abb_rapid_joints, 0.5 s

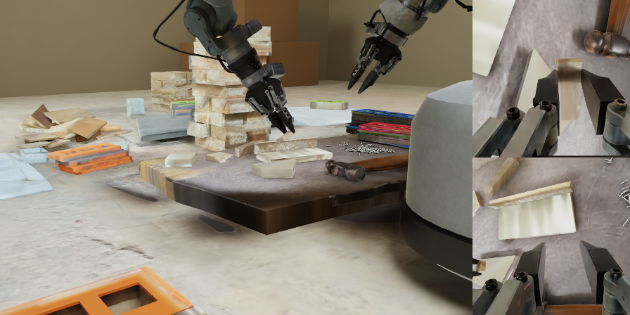R joints -75 72 -2 120 71 -32 60, 365 -52 177, 52 19 -83, -19 -92 -34, 30. L joints 5 -49 65 -67 -36 22 58, 387 131 92, -28 -48 -83, -92 -12 38, 19. Camera -371 772 260, 81 -54 -23, -55 -83 -1
T_ROB_R: MoveAbsJ [-75.5,72.2,-1.7,119.6,71.4,-31.8,60.0], vmax, fine, tool0;
T_ROB_R: g_MoveTo 30.3;
T_ROB_L: MoveAbsJ [5.4,-49.4,65.2,-67.5,-35.9,21.7,58.4], vmax, fine, tool0;
T_ROB_L: g_MoveTo 19.1;

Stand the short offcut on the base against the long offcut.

T_ROB_R: MoveAbsJ [-74.7,70.4,-1.7,113.0,77.2,-20.0,45.0], vmax, fine, tool0;
T_ROB_L: MoveAbsJ [10.0,-53.2,57.5,-60.8,-49.6,32.1,57.7], vmax, fine, tool0;
T_ROB_L: g_MoveTo 11.8;
